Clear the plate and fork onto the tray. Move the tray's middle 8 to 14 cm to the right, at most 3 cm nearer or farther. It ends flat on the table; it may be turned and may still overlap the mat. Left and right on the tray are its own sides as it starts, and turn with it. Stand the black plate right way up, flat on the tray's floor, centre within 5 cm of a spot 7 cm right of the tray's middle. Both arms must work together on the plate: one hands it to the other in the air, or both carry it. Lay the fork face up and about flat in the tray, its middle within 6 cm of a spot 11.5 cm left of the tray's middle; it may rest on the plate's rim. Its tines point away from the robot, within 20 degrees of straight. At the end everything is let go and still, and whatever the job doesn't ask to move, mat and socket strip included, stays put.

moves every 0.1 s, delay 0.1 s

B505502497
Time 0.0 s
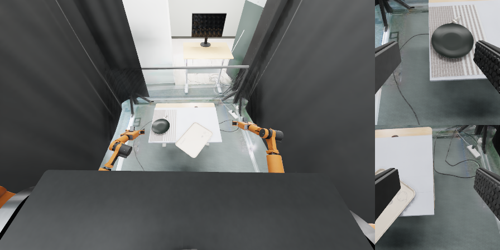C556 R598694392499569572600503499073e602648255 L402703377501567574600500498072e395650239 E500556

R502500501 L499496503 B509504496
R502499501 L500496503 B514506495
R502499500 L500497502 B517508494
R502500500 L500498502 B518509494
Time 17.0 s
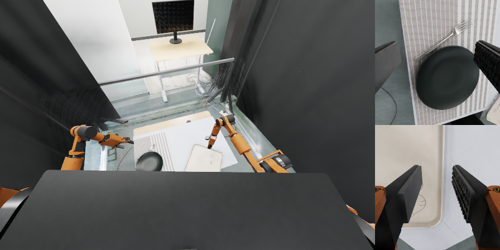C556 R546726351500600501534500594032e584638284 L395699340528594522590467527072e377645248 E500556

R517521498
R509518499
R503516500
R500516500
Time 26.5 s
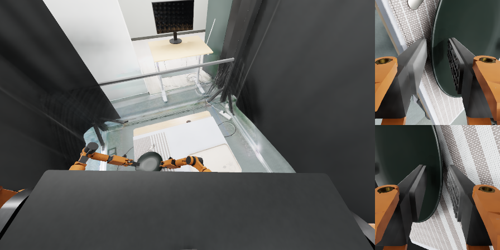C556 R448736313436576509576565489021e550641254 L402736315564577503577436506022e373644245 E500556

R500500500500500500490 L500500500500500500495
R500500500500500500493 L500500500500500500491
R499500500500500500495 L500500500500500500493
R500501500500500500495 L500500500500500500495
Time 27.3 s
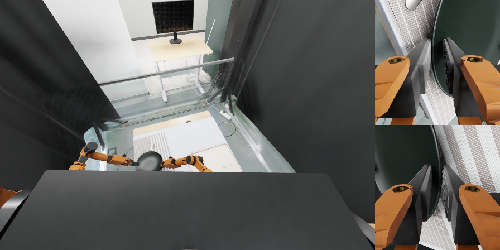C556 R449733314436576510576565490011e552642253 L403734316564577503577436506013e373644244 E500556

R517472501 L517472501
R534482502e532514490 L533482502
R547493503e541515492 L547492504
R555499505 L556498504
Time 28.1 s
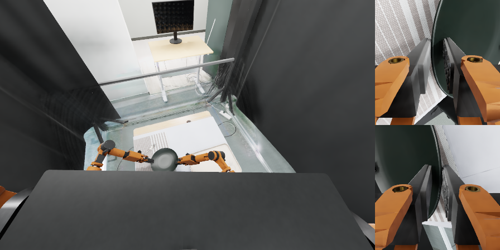C556 R482723316436576510576565489011e577650244 L436724319564577503577436506013e391649240 E500556

R558501505 L558499505
R558501505 L558499505
R558501505 L558499504
R558501505 L558499504
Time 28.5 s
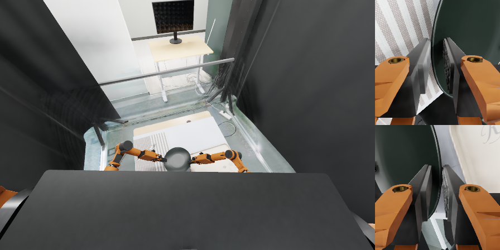C556 R506723318436576510576565489011e593651242 L460724321563577503577437506013e405651241 E500556

R558501505 L558500505e522499508
R559501505 L559499506e516499511
R558500505 L557499505
R558500505 L557499505
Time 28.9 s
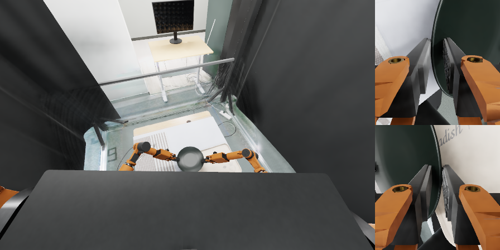C556 R530724320436576510576565489011e608649240 L484724322563577503577437506013e416650245 E500556

R558501505 L558499505e518496516
R558500506 L558499505e513496520
R558500505 L557499505
R558500505e521492501 L558498506
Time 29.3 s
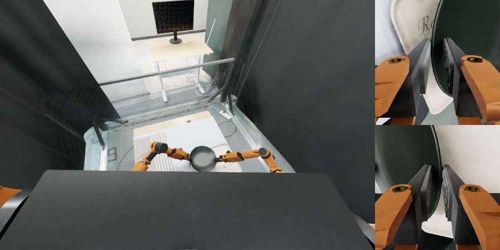C556 R554724322436576509576565489011e620646240 L508725324563577503577437507012e425648252 E500556

R558500505e520492503 L558498506e522490525
R553503505 L554501506e516489529
R549505505 L549503506
R533514504 L533512504
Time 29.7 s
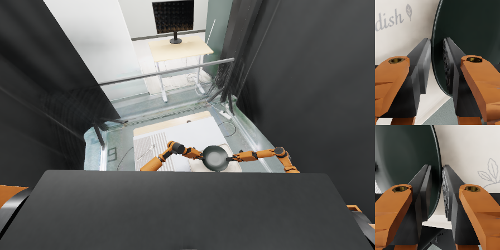C556 R577725324436576509576565489011e628643241 L531725326563577503577437506012e435644261 E500556

R519523503 L520521503e504491525
R507521501 L509520501e493495523
R501515501 L501514503
R500511501 L499511502
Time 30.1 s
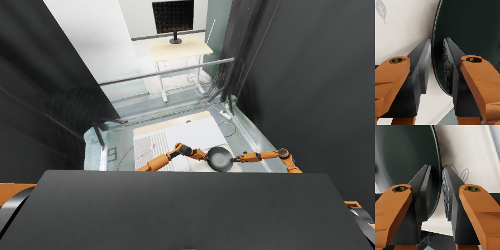C556 R585732324436576509576564489011e630642245 L539733326564577503577436506012e438640270 E500556

R500510500 L500510501
R500506501 L500505501e493499511
R499502501 Le491500508
hold
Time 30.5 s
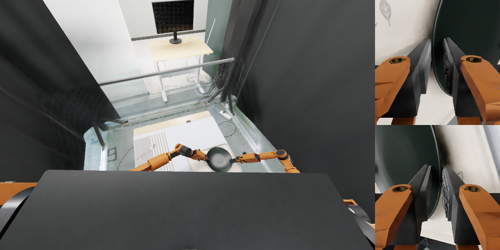C556 R585736324436576509576564489011e628642246 L539736327564577503577436506012e437639273 E500556

hold
hold
hold
hold
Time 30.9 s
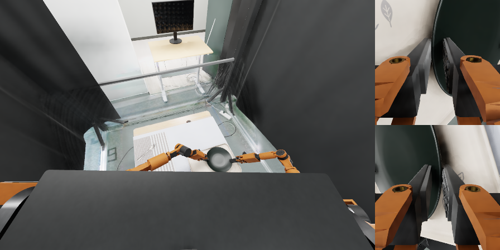C556 R585736324436576510576564489011e628642246 L539736327564577503577436506012e436639274 E500556

R500500500500500500520 L500501500500500500519
R500500500500500500520 L500500500500500500519
R500500500500500500516 L500500500500500500515
hold
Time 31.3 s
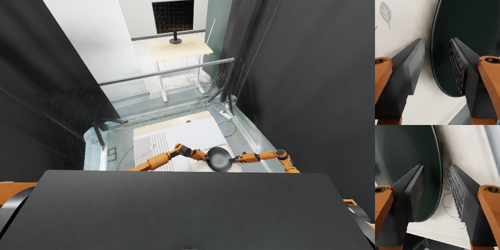C556 R585736324436576509576564489028e628642246 L539735327564577503577436505028e436639274 E500556

hold
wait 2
R505494499 L493492499
R510488498 L487483499
R520476498 L472475500501501500531
